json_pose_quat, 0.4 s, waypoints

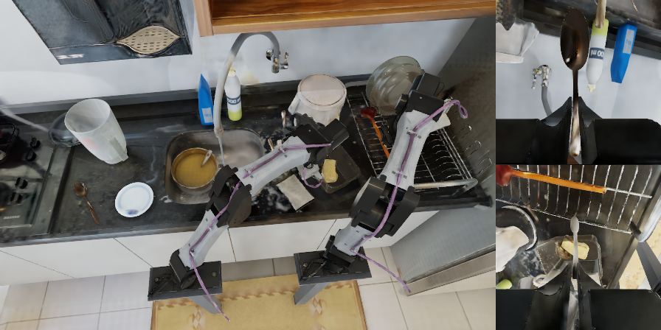R 285 -410 257, 31 -32 -90, -95 -20 -25, 7. L 373 -127 229, 72 17 -67, -34 93 -14, 8. Camera -196 34 983, 52 -3 -85, -9 -100 -2
{"right": {"position": [0.285, -0.410, 0.257], "rotation": [0.022, 0.740, -0.634, 0.226], "gripper": 0.007}, "left": {"position": [0.373, -0.127, 0.229], "rotation": [0.406, -0.185, 0.895, 0.008], "gripper": 0.008}}

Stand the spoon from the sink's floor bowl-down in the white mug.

{"right": {"position": [0.284, -0.410, 0.257], "rotation": [0.022, 0.739, -0.634, 0.225], "gripper": 0.000}, "left": {"position": [0.371, -0.121, 0.168], "rotation": [0.404, -0.187, 0.896, 0.012], "gripper": 0.000}}
